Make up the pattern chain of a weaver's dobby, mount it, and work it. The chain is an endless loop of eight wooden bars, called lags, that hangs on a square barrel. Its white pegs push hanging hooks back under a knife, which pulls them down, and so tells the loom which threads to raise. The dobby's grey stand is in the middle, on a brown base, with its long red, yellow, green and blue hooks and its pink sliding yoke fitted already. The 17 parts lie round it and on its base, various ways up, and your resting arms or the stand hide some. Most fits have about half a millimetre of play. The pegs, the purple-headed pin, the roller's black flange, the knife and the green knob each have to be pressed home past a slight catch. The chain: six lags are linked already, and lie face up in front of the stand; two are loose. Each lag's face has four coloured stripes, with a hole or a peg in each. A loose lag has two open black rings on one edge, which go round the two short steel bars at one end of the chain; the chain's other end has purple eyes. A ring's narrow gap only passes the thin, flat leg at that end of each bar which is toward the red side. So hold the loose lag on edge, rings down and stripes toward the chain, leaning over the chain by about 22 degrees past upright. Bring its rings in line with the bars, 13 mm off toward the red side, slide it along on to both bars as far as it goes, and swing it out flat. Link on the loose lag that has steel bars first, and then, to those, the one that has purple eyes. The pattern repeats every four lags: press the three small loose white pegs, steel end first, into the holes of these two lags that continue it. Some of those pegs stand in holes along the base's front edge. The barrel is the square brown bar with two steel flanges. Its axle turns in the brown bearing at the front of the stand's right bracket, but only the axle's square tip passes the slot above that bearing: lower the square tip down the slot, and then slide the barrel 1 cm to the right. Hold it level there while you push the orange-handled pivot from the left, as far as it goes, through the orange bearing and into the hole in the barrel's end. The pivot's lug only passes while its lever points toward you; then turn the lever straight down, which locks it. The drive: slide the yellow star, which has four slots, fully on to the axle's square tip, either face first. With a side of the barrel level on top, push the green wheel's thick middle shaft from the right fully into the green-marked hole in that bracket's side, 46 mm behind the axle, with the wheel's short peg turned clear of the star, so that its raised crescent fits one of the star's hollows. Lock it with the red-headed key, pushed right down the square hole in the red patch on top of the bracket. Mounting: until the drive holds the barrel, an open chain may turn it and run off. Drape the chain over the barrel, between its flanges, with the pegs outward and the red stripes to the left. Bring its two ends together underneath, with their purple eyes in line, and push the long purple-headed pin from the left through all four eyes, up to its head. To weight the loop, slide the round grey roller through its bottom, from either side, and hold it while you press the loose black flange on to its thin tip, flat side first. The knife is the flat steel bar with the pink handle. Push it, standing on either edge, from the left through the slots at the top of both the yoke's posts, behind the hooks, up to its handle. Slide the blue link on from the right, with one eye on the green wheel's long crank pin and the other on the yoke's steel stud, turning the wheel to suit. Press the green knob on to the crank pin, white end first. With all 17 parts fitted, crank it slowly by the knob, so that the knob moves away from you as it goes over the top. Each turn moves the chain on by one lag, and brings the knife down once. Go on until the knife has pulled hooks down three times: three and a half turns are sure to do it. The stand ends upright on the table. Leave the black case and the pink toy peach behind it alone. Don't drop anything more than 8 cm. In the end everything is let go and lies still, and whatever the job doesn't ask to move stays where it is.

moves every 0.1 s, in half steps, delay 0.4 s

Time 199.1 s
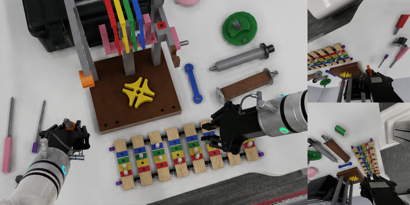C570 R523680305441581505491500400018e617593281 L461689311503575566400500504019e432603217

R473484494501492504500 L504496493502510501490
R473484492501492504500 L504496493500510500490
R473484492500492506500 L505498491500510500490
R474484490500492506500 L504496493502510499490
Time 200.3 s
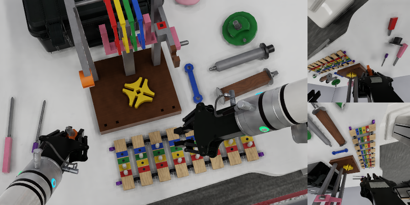C570 R510672301434575497506501400018e613593286 L463687307516574565403501522019e425597216

R473484492500494506500 L502498492502510501490
R482488497 L500500494500506500490
R482488497501496504500 L500500494500506500490
R479486494503494505500 L502498494500508500490
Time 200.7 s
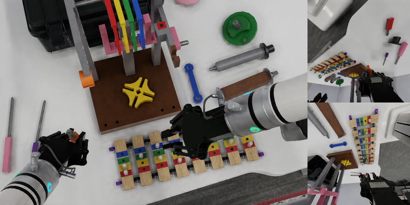C570 R505670299431572494511502401018e610594286 L464686306520574565404501529019e423594216

R471482492502492507500 L500498492500510500490
R471482492502492507500 L502498492502510501490
R471482494502494507500 L502498492502510501490
R473484492502492507500 L503498490500510500490
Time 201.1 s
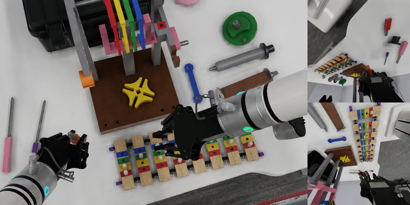C570 R501667298429570492514503401018e608594287 L465686305524573564406501534019e421593216

R473482492502492507500 L500498492499510502490
R473482494502494507500 L502496492500510500490
R481488495 L502498494500506500490
R481488495501496504500 L500500494502506501490
